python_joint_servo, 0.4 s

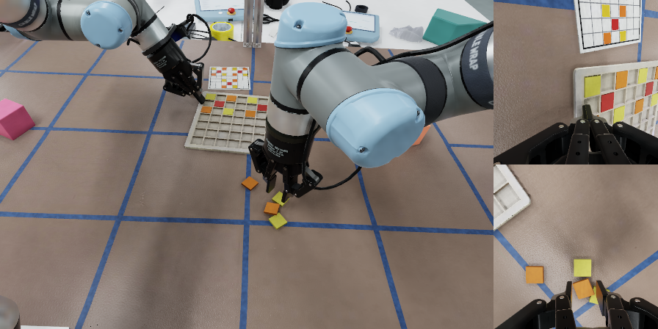R joints 115 -79 126 -139 -91 63, 355 -60 47, 0 0 -100, -62 -78 0, 32. L joints -87 -130 -89 -54 58 8, 670 129 20, -4 -54 -84, -7 -83 55, 0. Camera 14 7 500, 67 -1 -75, 3 -100 3
right.servo_j([2.004, -1.373, 2.204, -2.431, -1.581, 1.106])
right.gripper.move(0.032)
left.servo_j([-1.525, -2.273, -1.560, -0.939, 1.005, 0.148])
left.gripper.move(0.000)

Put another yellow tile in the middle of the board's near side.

right.servo_j([2.000, -1.367, 2.202, -2.435, -1.581, 1.111])
right.gripper.move(0.033)
left.servo_j([-1.525, -2.275, -1.560, -0.943, 1.007, 0.148])
